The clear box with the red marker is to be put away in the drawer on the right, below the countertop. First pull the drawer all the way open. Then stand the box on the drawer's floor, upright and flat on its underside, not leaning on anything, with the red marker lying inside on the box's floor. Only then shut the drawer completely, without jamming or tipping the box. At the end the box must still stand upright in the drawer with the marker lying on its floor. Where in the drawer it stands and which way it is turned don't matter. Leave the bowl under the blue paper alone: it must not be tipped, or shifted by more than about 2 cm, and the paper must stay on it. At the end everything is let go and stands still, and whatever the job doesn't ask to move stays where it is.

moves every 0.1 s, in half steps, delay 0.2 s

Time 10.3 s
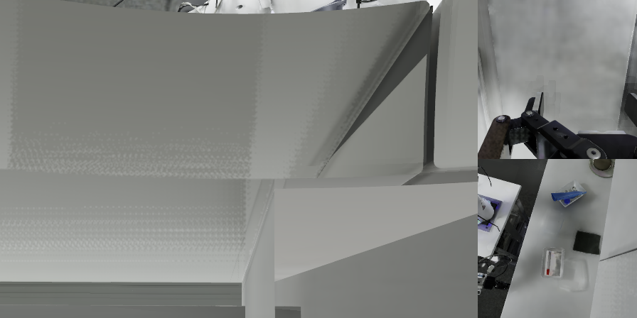C578 R467869323500539408499408461087e527740379

R500510498508500502500
R500508498506500501500
R500506498506500501500
R502504499
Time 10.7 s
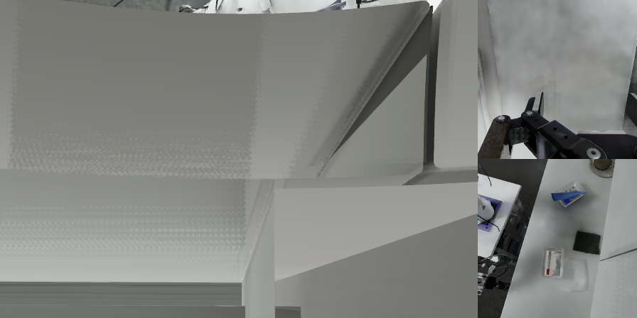C578 R467870323500540408500408460087e527740378

hold
hold
hold
R500496502
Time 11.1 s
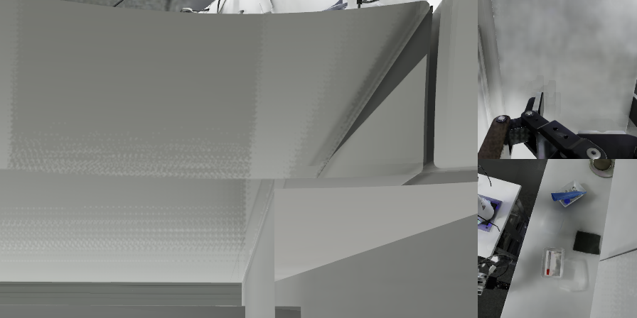C578 R467871322500542409500409458087e528740378

R500496502
R500496502
R500496502
R500496502
hold
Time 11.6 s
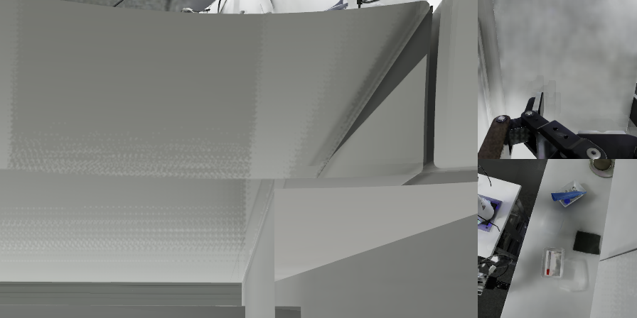C578 R467871322500542409501409458087e528740378

hold
R502496500
R502496500
R502496500
R502496500
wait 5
R503508503
R503518505
R501518513
R499518520
R500518545
R498518569
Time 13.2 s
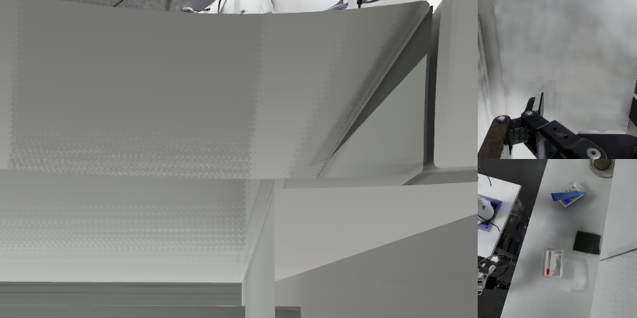C578 R467871323500542409500409458087e528740378

R500520597506500499500
R501524617514498501500
R502526632522500501500
R502526613520500503500
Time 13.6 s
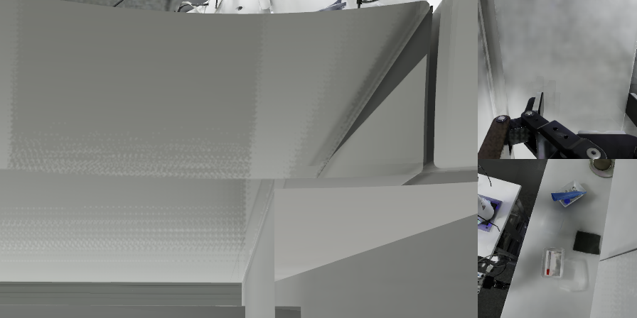C578 R467870327500541409499409459087e527740379

R502526613524500502500
R502526613528500503500
R501526617532498503500
R503526601528498503500
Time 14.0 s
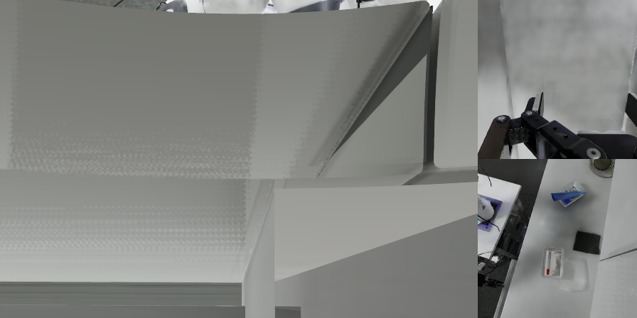C578 R467870341500547412499412453087e527737383

R503526608531500501500
R502526612531500499500
R504526620535500500500
R504526604531500499500
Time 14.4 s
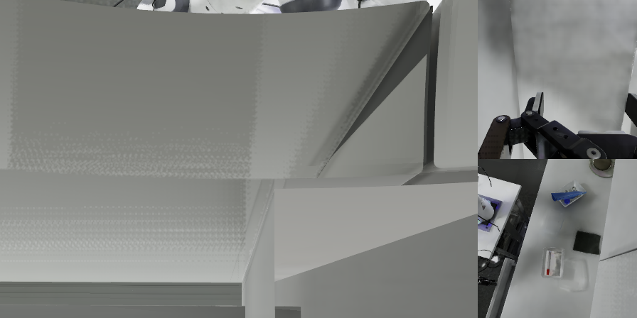C578 R467869353500555417500417445087e529734386

R504526604529500499500
R504526597527498500500
R503528591525498500500
R504528571521498499500
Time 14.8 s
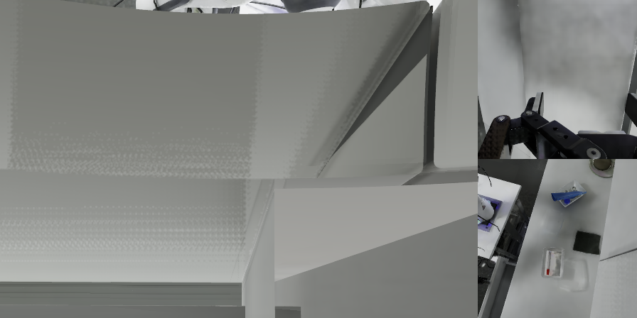C578 R467869365499563422499422437087e531731389

R503528564519498498500
R504528561515498499500
R503528558515498499500
R505528559513498499500
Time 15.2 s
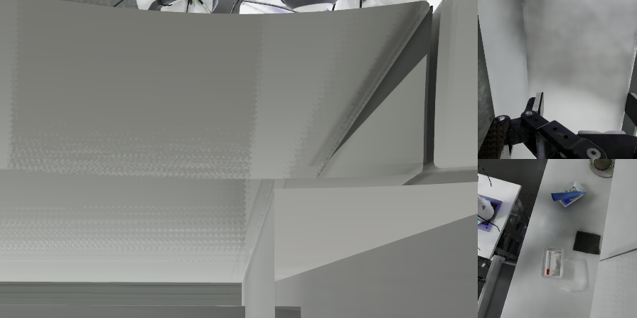C578 R467869372499566425499425434087e531730390

R505528559513496499500
R505528559513496499500
R503530558511496498500
R503530556511496498500
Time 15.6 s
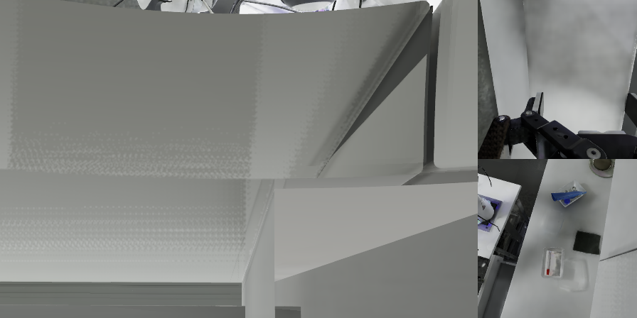C578 R467869375499567426499426433087e531729391

R504530554510496500500
R503530548510496500500
R502530542510496500500
R503530538510496500500
